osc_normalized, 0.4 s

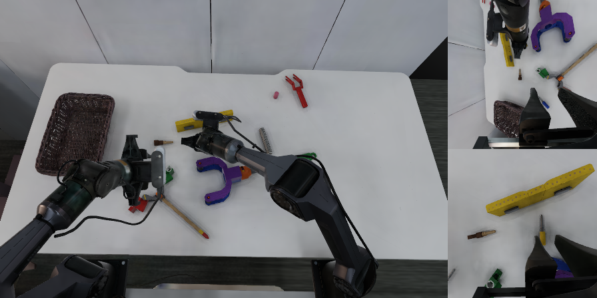R 395 40 48, 39 6 -92, -6 -99 -8, 33. L 256 192 200, 43 -21 -87, -90 -3 -44, 46. Camera -9 15 903, 41 -3 -91, -1 -100 3

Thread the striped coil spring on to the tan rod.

[-0.005, -0.001, 0.002, 0.000, 0.000, 0.000, 0.32, -0.129, -0.069, -0.476, 0.369, 0.323, -0.593, 0.06]
